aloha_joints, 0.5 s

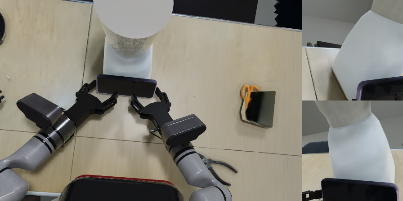R joints -26 117 -139 -85 -143 2 160, 280 -45 57, 73 46 -52, 36 -89 -28, 66. L joints 17 -106 142 83 158 -11 -195, 281 74 62, 70 -51 -49, -41 -86 32, 66. Camera 161 10 848, 13 -9 -99, 8 -99 10
[0.305, -1.845, 2.481, 1.448, 2.757, -0.190, -3.409, 1.00, -0.448, 2.042, -2.423, -1.488, -2.493, 0.039, 2.796, 1.00]

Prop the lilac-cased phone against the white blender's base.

[0.292, -1.868, 2.491, 1.428, 2.753, -0.208, -3.394, 1.00, -0.415, 2.055, -2.438, -1.457, -2.490, 0.056, 2.805, 1.00]
